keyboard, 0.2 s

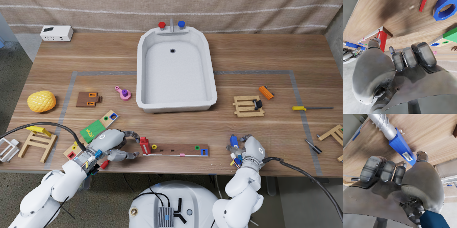R 238 824 286, -23 92 32, -89 -7 -44, 48, tips -54 -134 235, -51 -192 235, -20 -142 134, 1 -143 131, 21 -149 123. L -137 782 262, 51 86 3, 1 -4 100, 34, tips -67 144 220, -66 187 220, -32 149 122, -11 151 120, 9 156 112. Camera 845, -1 89 46, 100 1 0

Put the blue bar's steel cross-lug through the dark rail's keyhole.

R> f1 x1 L> z3
